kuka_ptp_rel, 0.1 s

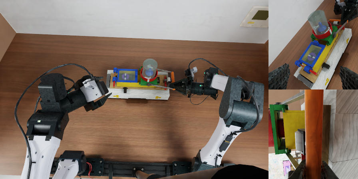R joints -12 120 67 -39 -75 -4, 373 -162 92, 19 95 -26, 0 -26 -97, 15. L joints 0 47 48 -33 42 49, 252 138 286, 64 -66 -39, -77 -50 -40, 60. Camera -32 33 836, 45 0 -89, 3 -100 2

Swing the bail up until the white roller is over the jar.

R: PTP_REL {A1 0.06, A2 -0.27, A3 -0.18, A4 0.12, A5 -0.02, A6 0.26}
R: GRIP(9.3)
L: GRIP(60.2)
